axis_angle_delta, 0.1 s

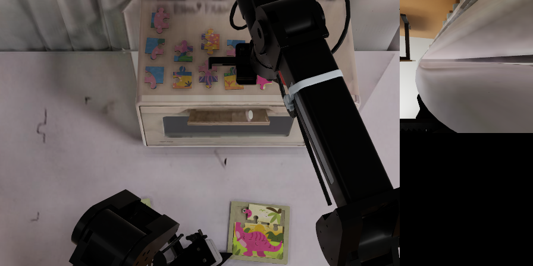R 487 -112 248, 28 -1 -96, 3 100 0, 20. L 262 -49 12, 40 -84 -37, 90 43 1, 0. Camera 7 3 1112, 41 -1 -91, -3 -100 0

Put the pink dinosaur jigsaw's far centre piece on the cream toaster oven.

right position: -0.3 -0.1 0.2; rotation: -0.31 0.95 -0.09 1.2; gripper: 2.0
left position: -0.1 0.3 -0.6; rotation: 0.69 0.65 0.32 1.6
